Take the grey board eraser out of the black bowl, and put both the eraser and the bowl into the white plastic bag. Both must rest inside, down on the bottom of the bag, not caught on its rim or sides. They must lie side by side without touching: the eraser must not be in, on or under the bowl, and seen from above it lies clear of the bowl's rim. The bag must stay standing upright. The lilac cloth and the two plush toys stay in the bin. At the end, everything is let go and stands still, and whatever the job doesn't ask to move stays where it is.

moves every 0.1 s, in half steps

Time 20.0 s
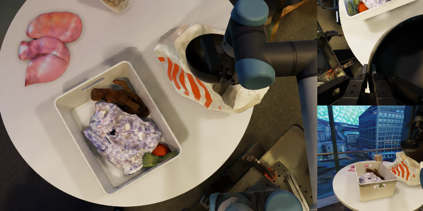C581 R551780313494595470471527592005

R627522545490434509495
R622524544490438509495
R595520534491452506495
R572516525495464505495
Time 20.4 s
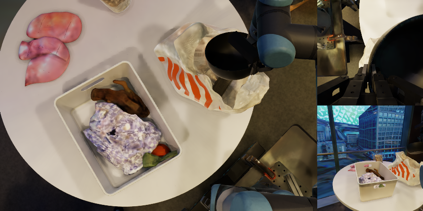C581 R571784320502593463439530574005

R534506512499482502495
R515502509500492502495
R499498502
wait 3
R497514505494500500495
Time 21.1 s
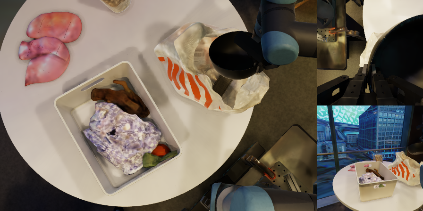C581 R574785321503593463435530570005

R494532510485500500495
R490560519475500498495
R489576523468500498495
R485586531469500499495
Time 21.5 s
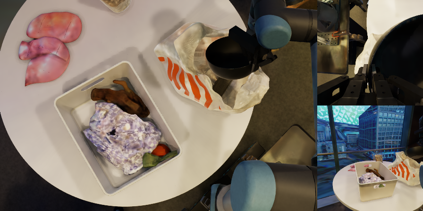C581 R573794324503587451435539566005

R483586533471502501495
R478586534482502502495
R475586533488502503495
R470586528503502503495
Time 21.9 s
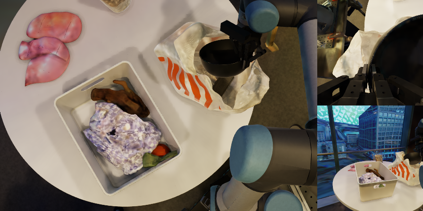C581 R569811330502580440435546561005

R467588523514502505495
R467592516528500505495
R470594512536498505495
R475594508545498505495
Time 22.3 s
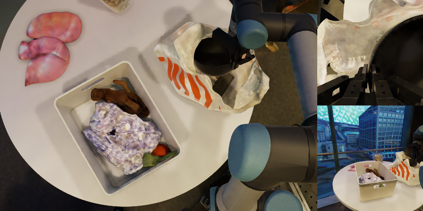C581 R564828334499589455434533568005

R477592506549496506495
R474590511550496510495
R473588515548494513495
R469582526541494515495
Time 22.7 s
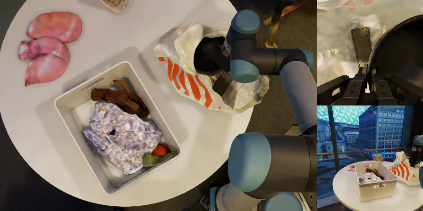C581 R560845336494598483431508572005

R469582532535492516495
R469574534524492515495
R472572528519494512495
R478558520510496506495
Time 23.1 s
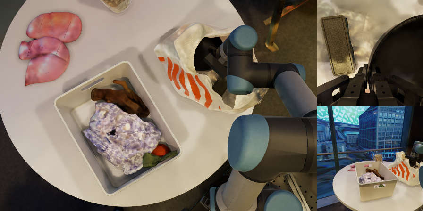C581 R555858343486599499428491569005

R482552511507498502495
R489536505
R492526502
R496512501
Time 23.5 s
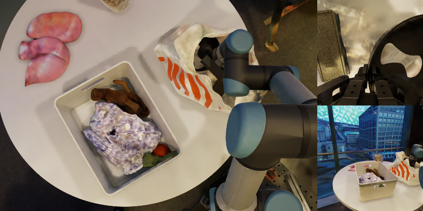C581 R553864344486599501428489568005

R496506499
hold
hold
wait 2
R500500500500498502523
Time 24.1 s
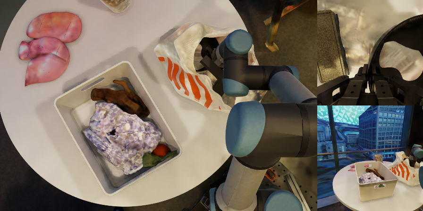C581 R553864344486599501428489568005

R500498500500498502523
R503482497500500500523
R507466496500500500510
R512434489
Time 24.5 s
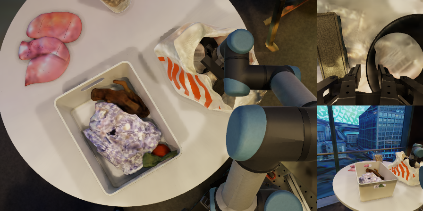C581 R553862344485599501428489568028

R514414482504498499500
R508392465505500495500
R503384454507500488500
R502368458504500483500
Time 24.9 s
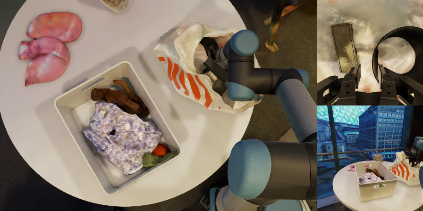C581 R554843337489599503427490568028

R505358470501500479500
R511350493496500484500
R512350505495500489500
R513354519496500493527
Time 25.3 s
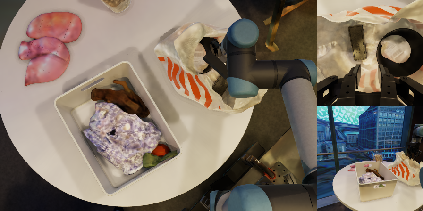C581 R555821335498600501427498568028

R514358521499500494527
R511392518500500498540
R507422513500498500540
R503464505500498500529
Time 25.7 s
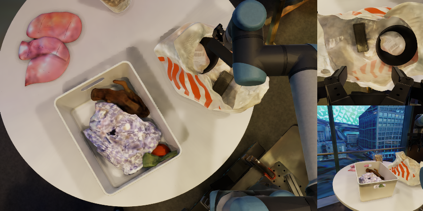C581 R557800338500600499426501568075

R503478503502500500516
R502492501
R502492501
R502494500
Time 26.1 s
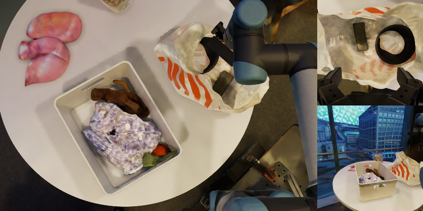C581 R557799339500600499427500568085

R502494500
R502496500
hold
hold
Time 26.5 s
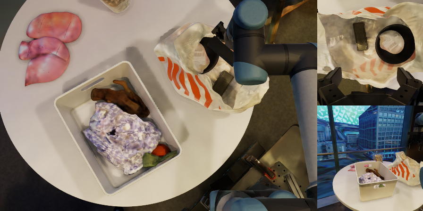C581 R557799339500600500427500568085

hold
hold
hold
hold
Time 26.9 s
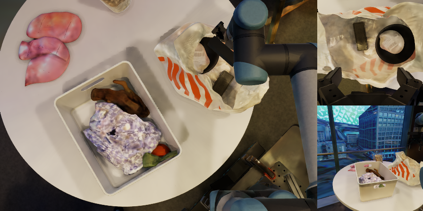C581 R557799339500600500427500568085

hold
hold
hold
hold
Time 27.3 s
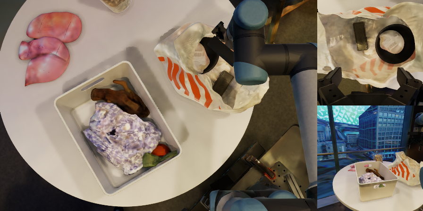C581 R557799339500600500427500568085

hold
hold
hold
hold
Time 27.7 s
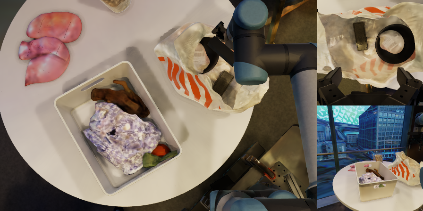C581 R557799339500600500427500568085

done
